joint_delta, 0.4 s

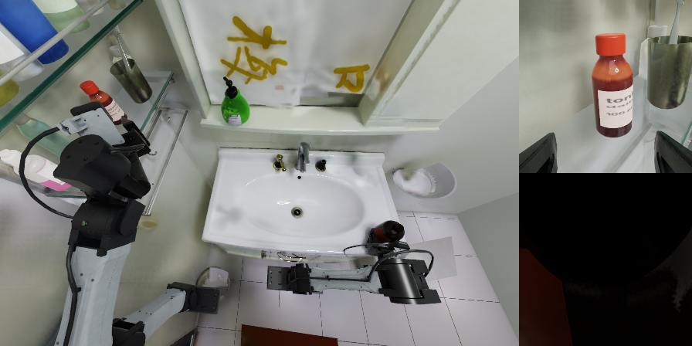R joints -86 138 47 79 -79 -11, 102 -595 39, 94 -34 -4, -34 -94 0, 75. L joints -4 74 98 -23 -43 3, 364 204 542, 90 44 1, 44 -90 -4, 64. Camera 20 -94 828, 50 -5 -86, -16 -99 -4

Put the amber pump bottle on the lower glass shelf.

R497416479415492485478 L504500495505533485501
